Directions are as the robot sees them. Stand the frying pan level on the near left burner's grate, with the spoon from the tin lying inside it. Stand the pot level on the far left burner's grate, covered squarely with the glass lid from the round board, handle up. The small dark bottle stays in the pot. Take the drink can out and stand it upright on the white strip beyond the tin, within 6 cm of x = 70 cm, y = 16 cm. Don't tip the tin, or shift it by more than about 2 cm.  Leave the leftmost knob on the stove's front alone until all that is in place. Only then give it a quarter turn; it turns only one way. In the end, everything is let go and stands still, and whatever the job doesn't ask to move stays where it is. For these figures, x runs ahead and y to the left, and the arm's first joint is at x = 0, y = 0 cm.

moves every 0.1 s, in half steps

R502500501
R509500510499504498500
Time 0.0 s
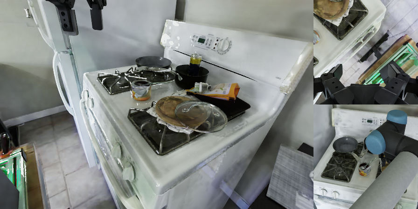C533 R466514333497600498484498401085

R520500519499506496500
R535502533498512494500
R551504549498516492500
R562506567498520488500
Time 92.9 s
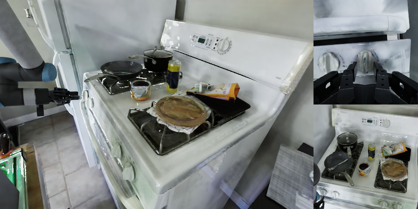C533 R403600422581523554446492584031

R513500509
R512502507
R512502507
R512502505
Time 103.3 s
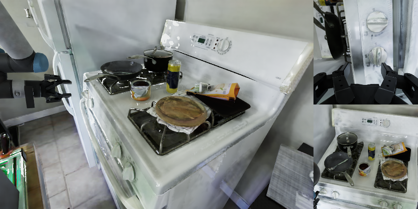C533 R399590418581522554476597496059

hold
hold
hold
hold
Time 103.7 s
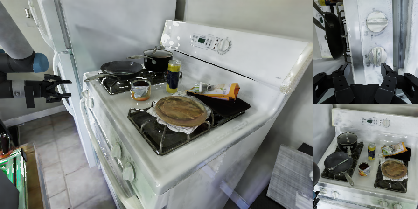C533 R399590418581522554476597496059

done
